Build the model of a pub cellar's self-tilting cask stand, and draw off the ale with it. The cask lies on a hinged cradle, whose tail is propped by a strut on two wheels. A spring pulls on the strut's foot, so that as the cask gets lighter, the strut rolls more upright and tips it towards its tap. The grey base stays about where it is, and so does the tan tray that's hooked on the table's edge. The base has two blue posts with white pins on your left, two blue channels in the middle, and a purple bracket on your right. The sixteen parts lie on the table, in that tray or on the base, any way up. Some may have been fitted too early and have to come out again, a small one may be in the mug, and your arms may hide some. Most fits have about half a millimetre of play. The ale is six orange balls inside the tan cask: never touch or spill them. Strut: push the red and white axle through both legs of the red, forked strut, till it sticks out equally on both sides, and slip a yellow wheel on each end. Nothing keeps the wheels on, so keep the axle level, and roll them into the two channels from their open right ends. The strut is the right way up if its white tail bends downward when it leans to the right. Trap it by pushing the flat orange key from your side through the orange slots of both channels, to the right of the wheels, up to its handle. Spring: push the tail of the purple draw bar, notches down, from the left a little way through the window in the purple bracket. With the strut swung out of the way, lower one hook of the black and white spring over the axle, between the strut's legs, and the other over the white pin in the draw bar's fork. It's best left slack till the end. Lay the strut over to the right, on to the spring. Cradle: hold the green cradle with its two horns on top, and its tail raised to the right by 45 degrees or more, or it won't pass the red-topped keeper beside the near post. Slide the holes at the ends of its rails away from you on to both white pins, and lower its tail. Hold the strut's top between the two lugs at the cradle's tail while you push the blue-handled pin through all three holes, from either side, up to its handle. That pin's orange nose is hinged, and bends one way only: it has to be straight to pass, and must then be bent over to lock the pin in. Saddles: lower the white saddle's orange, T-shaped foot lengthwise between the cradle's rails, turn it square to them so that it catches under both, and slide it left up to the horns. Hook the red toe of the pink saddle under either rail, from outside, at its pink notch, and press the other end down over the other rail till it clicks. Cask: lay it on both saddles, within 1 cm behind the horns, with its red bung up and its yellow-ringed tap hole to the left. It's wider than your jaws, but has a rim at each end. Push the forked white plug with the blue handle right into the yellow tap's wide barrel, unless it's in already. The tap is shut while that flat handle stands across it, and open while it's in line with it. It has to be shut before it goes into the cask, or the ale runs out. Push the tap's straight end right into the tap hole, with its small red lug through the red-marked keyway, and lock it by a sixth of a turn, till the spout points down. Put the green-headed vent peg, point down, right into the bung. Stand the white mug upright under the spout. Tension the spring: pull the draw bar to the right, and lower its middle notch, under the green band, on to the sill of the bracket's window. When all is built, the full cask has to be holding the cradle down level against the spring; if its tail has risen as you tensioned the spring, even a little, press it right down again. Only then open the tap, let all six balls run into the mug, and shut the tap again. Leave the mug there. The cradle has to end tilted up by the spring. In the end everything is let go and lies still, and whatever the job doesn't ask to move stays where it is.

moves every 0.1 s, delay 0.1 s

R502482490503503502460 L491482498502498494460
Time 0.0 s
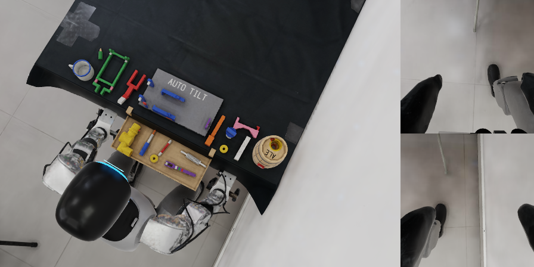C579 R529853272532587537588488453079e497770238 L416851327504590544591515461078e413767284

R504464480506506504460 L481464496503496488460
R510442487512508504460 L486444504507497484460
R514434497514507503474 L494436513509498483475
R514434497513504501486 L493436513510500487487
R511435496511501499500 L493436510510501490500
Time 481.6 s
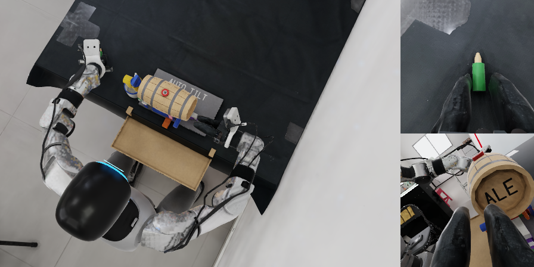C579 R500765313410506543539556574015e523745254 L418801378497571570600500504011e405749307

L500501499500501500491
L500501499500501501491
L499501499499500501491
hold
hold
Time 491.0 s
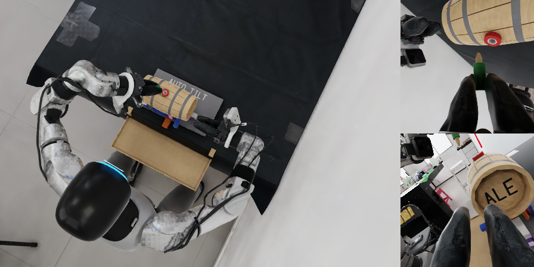C579 R500765313410506543539556574015e523745254 L475748331571569517451530582011e406731315

L505507503515498506491
L505505504512498505491
L504505504511498504491
L504504504510498504491
L504504503510498504491
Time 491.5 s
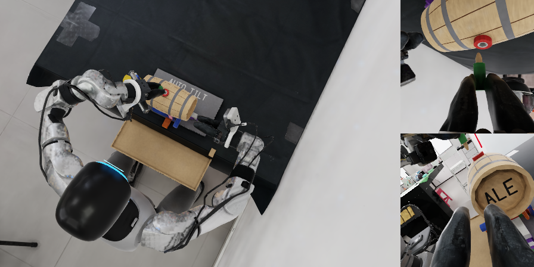C579 R500765313410506543539556574015e523745254 L476750331564570531448511584011e408732316

L504502503506499502491
L503501502503499500491
L502499502
L502499501
L502499501
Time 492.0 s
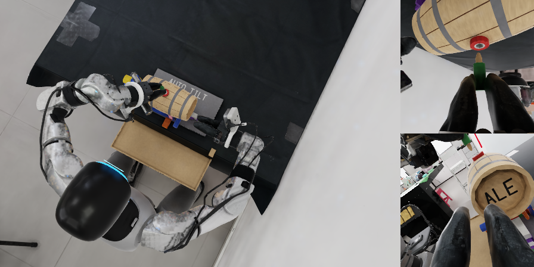C579 R500765313410506543539556574015e523745254 L477751332563570535447505584011e409732316

L502500501
hold
hold
hold
hold
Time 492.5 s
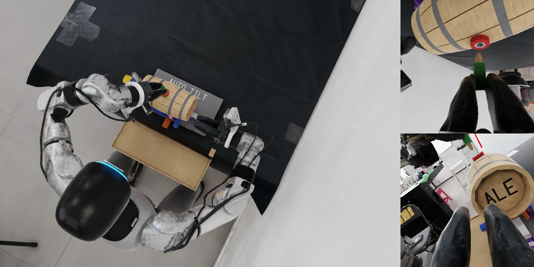C579 R500765313410506543539556574015e523745254 L477751332563569536446505584011e410733316

hold
L500502501
L500503501
L501504502
L501505502
L501504502500500499491
L500502501
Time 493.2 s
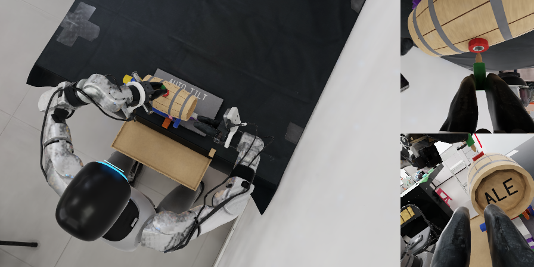C579 R500765313410506543539556574015e523745254 L478753333563569536446506584011e410734316

hold
hold
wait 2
L500502499
L500504498
L501504498
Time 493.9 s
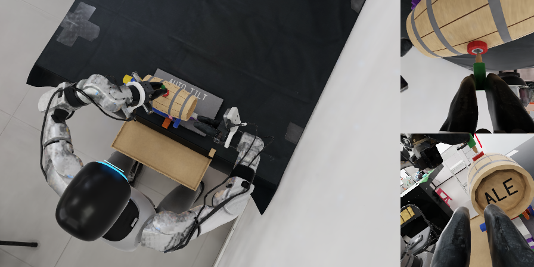C579 R500765313410506543539556574015e523745254 L477754333563569536446506584011e410735315

L501504499
L501505500
L500504500
hold
hold
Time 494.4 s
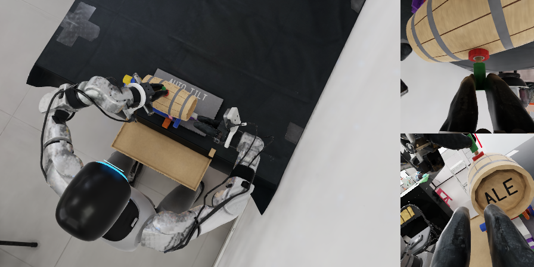C579 R500765313410506543539556574015e523745254 L478755333563569536446506584011e409736315

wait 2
L500502500
L500504500
L501505500
L501505500
L501503500
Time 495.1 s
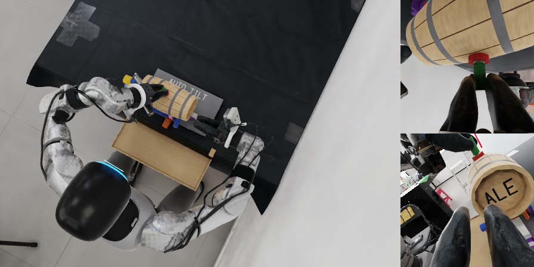C579 R500765313410506543539556574015e523745254 L478757333563569536446506584011e409737315

L500502500
hold
hold
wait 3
L500501499499500500514
L500501499499500500512
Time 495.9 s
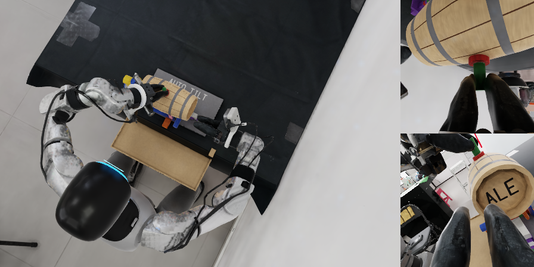C579 R500765313410506543539556574015e523745254 L478757333563568536446506584012e409737315

L500501499499500500509
hold
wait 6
R499502500498498494500 L494490497
R498505499497496488500 L487480494
R497511498496495482500 L478481486498497500500
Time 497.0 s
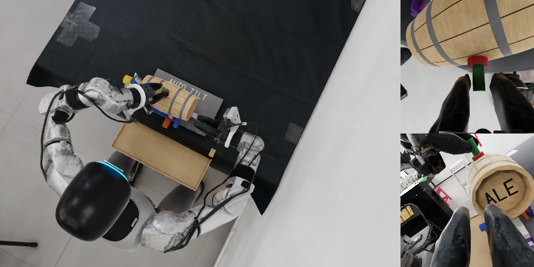C579 R500765313410511541541554574015e523744254 L476755333563569537445506583021e407736314

R498515498497494481500 L473488481496495500500
R500516498497494481500 L471505479493492500500
R502517498497494481500 L473515481493491500500
R503518498498495481500 L480524486494491499500
R505518498498495481500 L485526491496492499500
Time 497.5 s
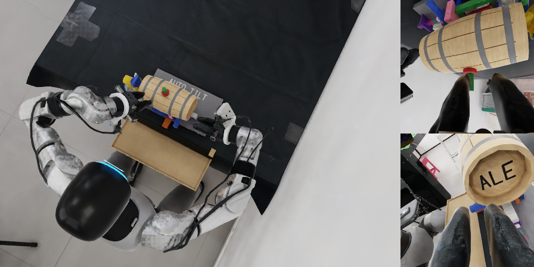C579 R500771313413537533548544576015e524740256 L464758325557574536436512575021e397736309

R507517498499495480500 L488528496497492499500
R508517499499494480500 L489529497498493500500
R510517499500494480500 L494518499499495500500
R511518500500494481500 L498507500
R512518500500495481500
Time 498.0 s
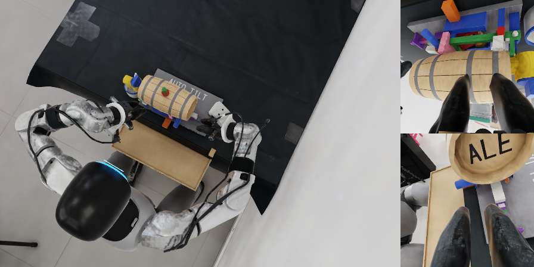C579 R503778312425560527552531580015e524738257 L460768323554575539429516568021e393742303

R513517501500494480500 L499502499
R514516501501494480500 L499502499
R515516501501494480500 L499502499
R514515502501494482500 L499502498
R514513503501495484500 L499502498
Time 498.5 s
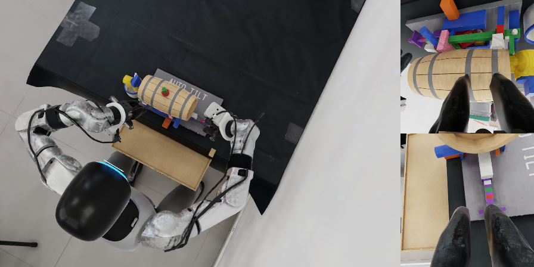C579 R509785313442578522552515584015e524736259 L460768323554575539429515568021e393742303

R511511503501495487500
R511509502501497489500
R508508502501497491500
R507506502501498493500
R506505502501498494500
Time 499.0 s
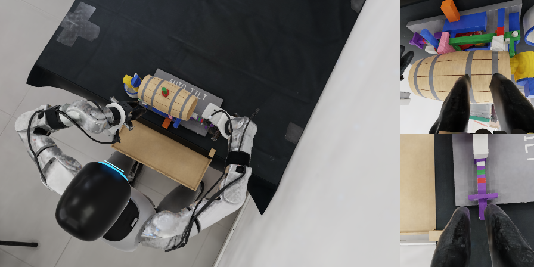C579 R512788313452586519548507587015e523736260 L460768323554575539429515568021e393742303

R506504502501498495500
R506505503501498495500
R506505503501499494500 Le502505499
R504503502501499495500 Le502505499
R503501501
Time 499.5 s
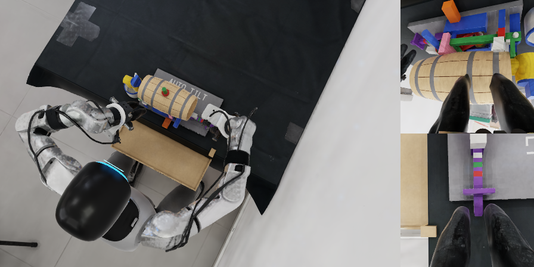C579 R513790314457588520547503588015e523736261 L460768323554575538429516569021e393742303

R502500501 L499499502
R503500501
R503499501
R502500501
hold
